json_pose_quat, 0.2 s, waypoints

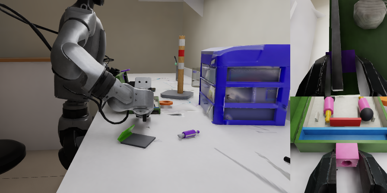R 176 -134 14, 16 89 -43, 98 -17 0, 22. L 107 62 107, 33 -94 12, 28 -2 -96, 25. Camera 85 -795 208, 14 97 -21, 99 -14 0
{"right": {"position": [0.176, -0.134, 0.014], "rotation": [0.344, -0.649, -0.543, -0.408], "gripper": 0.022}, "left": {"position": [0.107, 0.062, 0.107], "rotation": [0.221, -0.025, 0.663, -0.715], "gripper": 0.025}}

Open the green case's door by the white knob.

{"right": {"rotation": [0.344, -0.649, -0.543, -0.407], "gripper": 0.000}, "left": {"position": [0.105, 0.061, 0.110], "rotation": [0.214, -0.036, 0.653, -0.726], "gripper": 0.026}}
